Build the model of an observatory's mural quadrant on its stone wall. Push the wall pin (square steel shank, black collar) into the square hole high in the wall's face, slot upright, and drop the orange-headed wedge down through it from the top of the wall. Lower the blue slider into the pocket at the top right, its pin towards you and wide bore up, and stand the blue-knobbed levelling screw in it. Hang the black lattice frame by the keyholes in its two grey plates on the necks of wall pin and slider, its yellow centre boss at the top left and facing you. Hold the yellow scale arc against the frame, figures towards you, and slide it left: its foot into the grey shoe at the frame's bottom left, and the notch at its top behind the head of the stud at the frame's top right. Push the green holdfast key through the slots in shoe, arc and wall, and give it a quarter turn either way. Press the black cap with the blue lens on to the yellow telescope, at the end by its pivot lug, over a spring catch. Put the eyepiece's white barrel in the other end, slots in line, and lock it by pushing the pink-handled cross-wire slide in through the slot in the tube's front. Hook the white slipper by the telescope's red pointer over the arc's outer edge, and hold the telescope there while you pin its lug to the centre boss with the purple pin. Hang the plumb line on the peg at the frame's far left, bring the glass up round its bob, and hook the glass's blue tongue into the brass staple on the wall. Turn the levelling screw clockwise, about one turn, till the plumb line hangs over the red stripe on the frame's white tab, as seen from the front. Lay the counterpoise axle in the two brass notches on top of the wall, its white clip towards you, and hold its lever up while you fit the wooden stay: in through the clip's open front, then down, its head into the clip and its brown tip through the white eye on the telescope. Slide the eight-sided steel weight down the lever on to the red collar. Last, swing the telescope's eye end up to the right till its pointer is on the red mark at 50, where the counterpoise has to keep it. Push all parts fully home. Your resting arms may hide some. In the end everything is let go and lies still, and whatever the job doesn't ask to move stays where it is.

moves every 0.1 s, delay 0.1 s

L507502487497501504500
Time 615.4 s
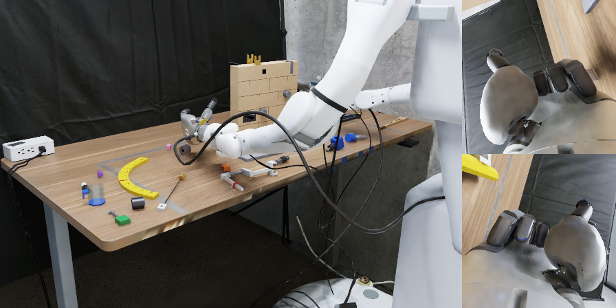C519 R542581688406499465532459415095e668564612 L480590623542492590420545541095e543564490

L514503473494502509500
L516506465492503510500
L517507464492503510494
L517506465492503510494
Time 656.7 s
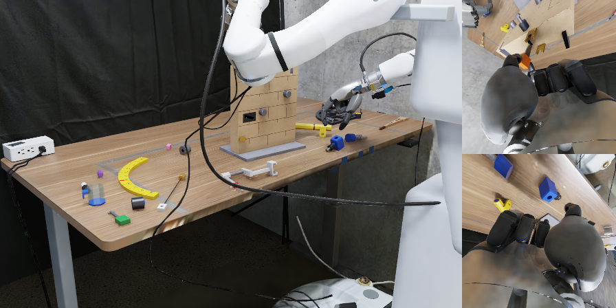C519 R587605623493600495562500422051e715535609 L523539625547587516440518578019e512534502

L502501500
L502501500
L502501500
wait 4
L501504499
L501507499500499500490
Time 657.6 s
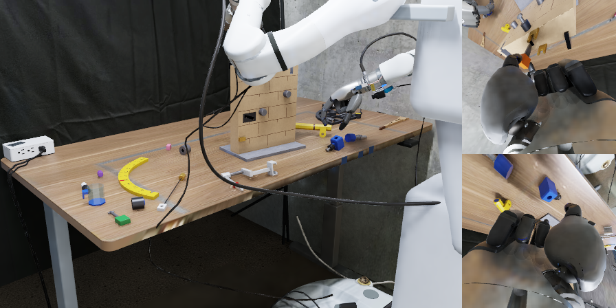C519 R587605623493600495562500422051e715535609 L524539625547587515440519578019e512534502

L500506500
L500505500
L500504500
L499505499
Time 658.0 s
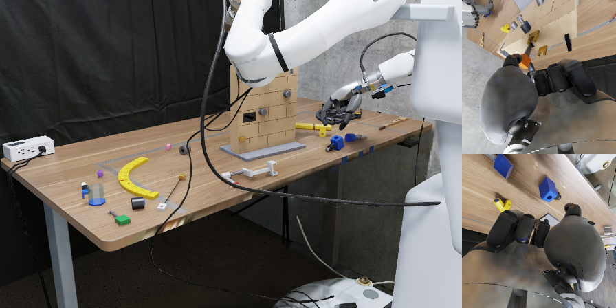C519 R587605623493600495562500422051e715535609 L524541625547587515440519578019e512535502

L498504499
L498504500
L499504501
L499505500
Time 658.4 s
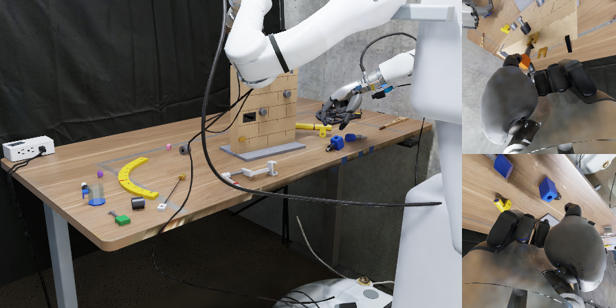C519 R587605623493600495562500422051e715535609 L524541625547587516440518578019e513535501

L499505499
L500504499
L499503499
hold
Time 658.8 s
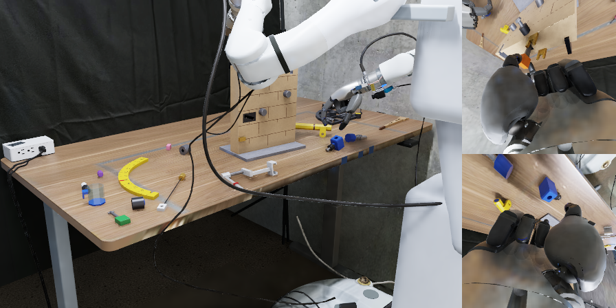C519 R587605623493600495562500422051e715535609 L524543625547587515440519578019e513536501

hold
hold
L499504500
L499507500
L500507500
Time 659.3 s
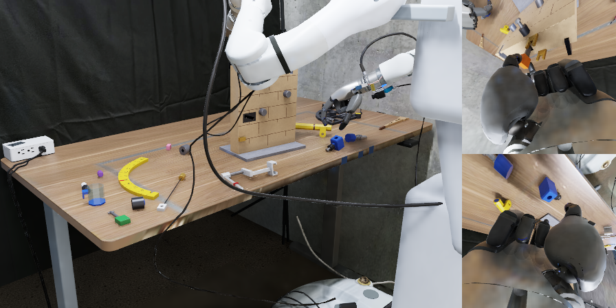C519 R587605623493600495562500422051e715535609 L524544625547587516440519578019e513536501

L501505500
L499504500
L498504499
L499505499
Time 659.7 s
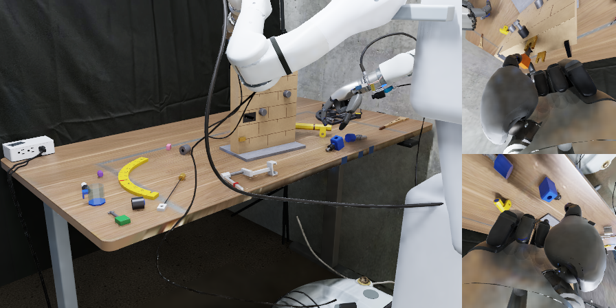C519 R587605623493600495562500422051e715535609 L524546625547587515440519578019e514537500

L501504501
L500503501
L499503500
L499504499
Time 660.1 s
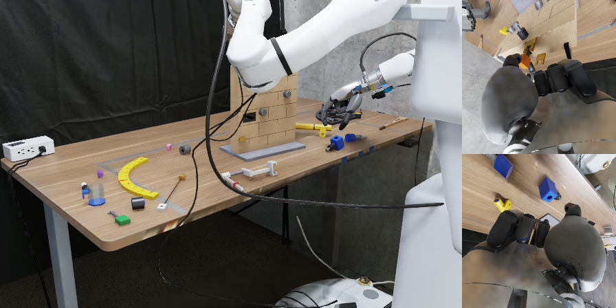C519 R587605623493600495562500422051e715535609 L524546625547587515440519578019e514537500

L499506499
L499504500
L499502500
hold
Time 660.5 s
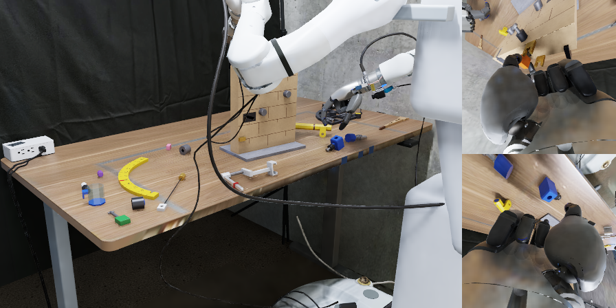C519 R587605623493600495562500422051e715535609 L524548625547587515440519578019e514538499

hold
L500501500500500500516
L500501500500500500516
L499500500500500500513
hold
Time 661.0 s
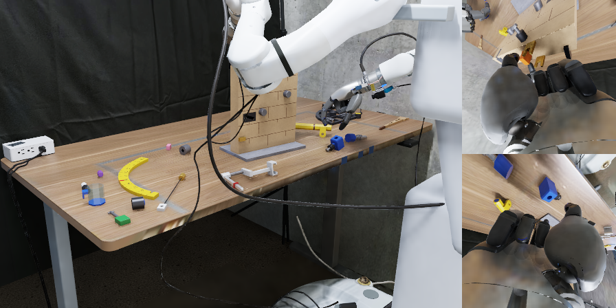C519 R587605623493600495562500422051e715535608 L524548625547587515440519578029e514538499

hold
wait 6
R505511505500501500500
R509520510500503500500
R509517508500503500500
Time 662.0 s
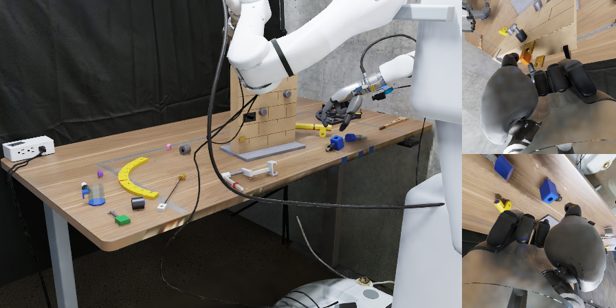C519 R588608626493600496561501421051e715536608 L524548625547587515440519578029e514538499

R506514505500502500500
R505514505500502501500
R504511504
R502510501
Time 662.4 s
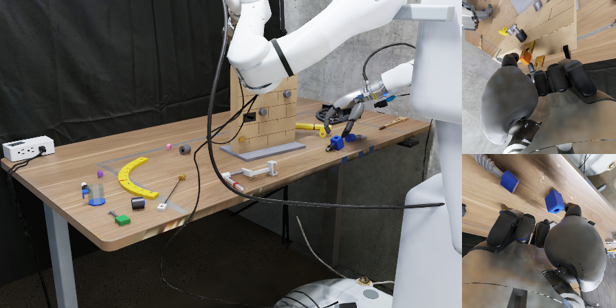C519 R591614628493600496559501419051e716536606 L524548625547587515440519578029e514538499

R500510500
R500507501
R499505502
R498505501
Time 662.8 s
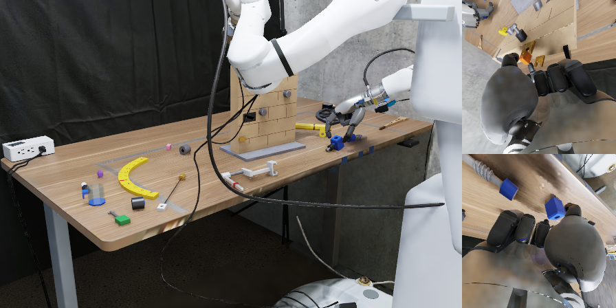C519 R591617628493600495559500419051e716537605 L524548625547587515440519578029e514538499

R498506501
R498505500
R498502501
hold
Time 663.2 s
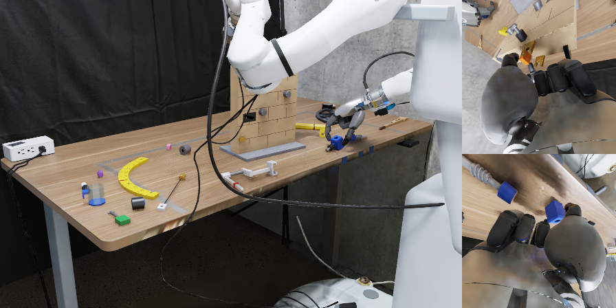C519 R591619627493600495559500419051e715539605 L524548625547587515440519578029e514538499

R496499500500500501481
R494499499500500501481
R496498500501500500465
R498499500500500500471
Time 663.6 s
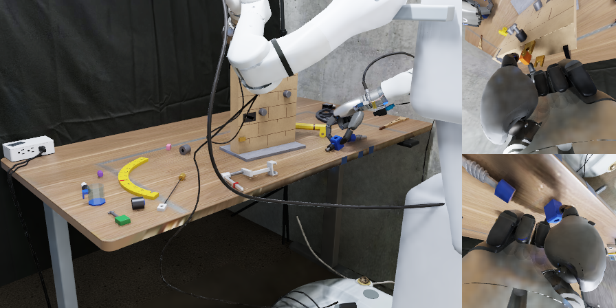C519 R590619627493600496559501419028e715539605 L524548625547587515440519578029e514538499

R499499500500500500476
R499499500500500500476
R499499500500500500476
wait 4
R500487500 L497488504
R500473500 L493476507
R498464502500500503490 L494468509502500499500
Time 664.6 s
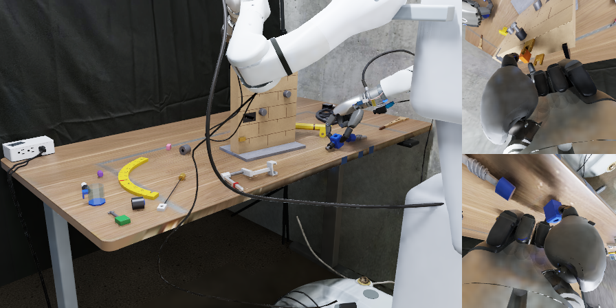C519 R590612627492600495559500419028e716537605 L522542627547587515440519578029e513536501

R498463502498500506490 L498467508504500498500
R496466504495500511490 L509473501510502495500
R493468508493499516490 L518479495515503492500
R494470510492500517490 L522487490515503489500
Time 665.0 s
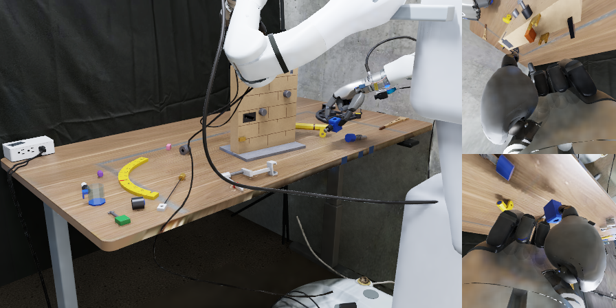C519 R587600626478597486560502420028e720533603 L525532627553581525443512581029e515538501

R495470511492501517490 L523490489515503489500
R492468509492501516490 L521490490515502490500
R491467509493501516490 L521491490514502490500
R494476508496501511490 L514495493509502492500
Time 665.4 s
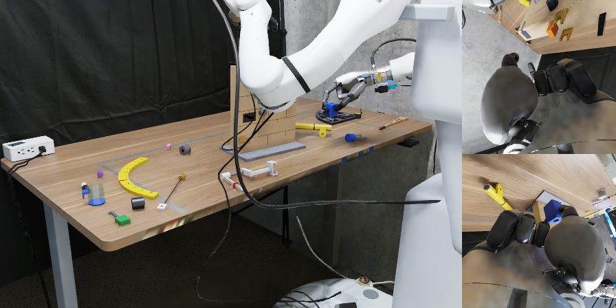C519 R583587628457587475559506420028e722534597 L534526624565566538448502585029e524549494

R493475507496501510490 L513495494509502493505
R490468504495501512490 L514491494511501493505
R490468505495501513490 L515493494510502493500
R490468504495501512490 L515493494510502493500
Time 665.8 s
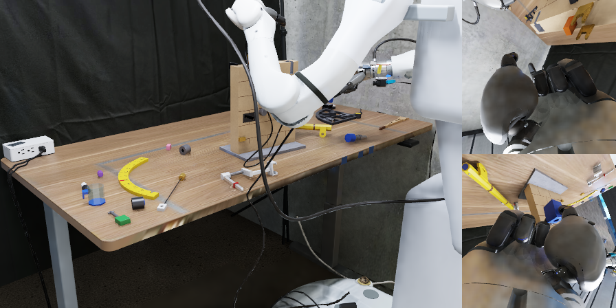C519 R579575629443576468558509419028e722537595 L540522621572553545450494587033e534558490

R489466504495501512490 L515492494511502492500
R489465502496500513490 L515493493510502492500
R489465502495501513490 L515493493510502492500
R489466502494501513490 L515492494511502492500
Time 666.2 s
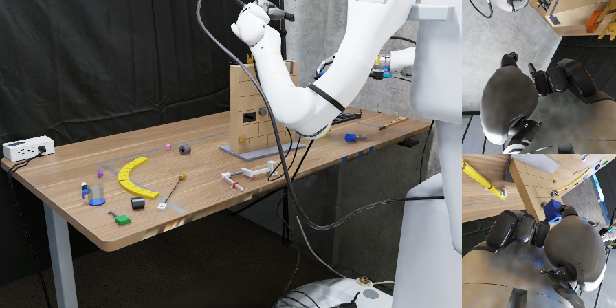C519 R576564629433564464556512418028e720540594 L545518619577540549452486587033e541563489

R489467501495501513490 L515493494510502493500
R489466501495501513490 L509498497505501495500
R489465501494500513490 L504501499
R490467501495500512490
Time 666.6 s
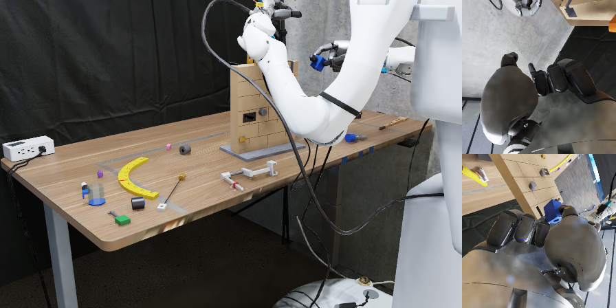C519 R571550629423548459554515417028e717545593 L549516617580531551452481586033e547566488

R490467502495501512490
R490466501494501513490
R491467500494500512490
R494480500497500508490
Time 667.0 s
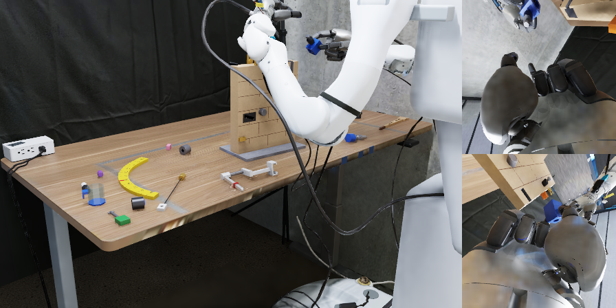C519 R568538629416532455551517416028e713549593 L549516617580530551452482586033e547566488

R495483501498500506490
R496484501497501506490
R496483502497501506490
R496486501497500505490
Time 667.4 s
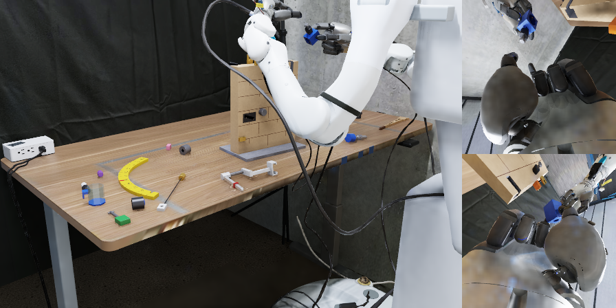C519 R566532628414524454550518415028e710552594 L549516617580530551452482586033e547566488

R497488501498500505490
R498490501499501504490
R498491502499501503490
R498491502498501503490
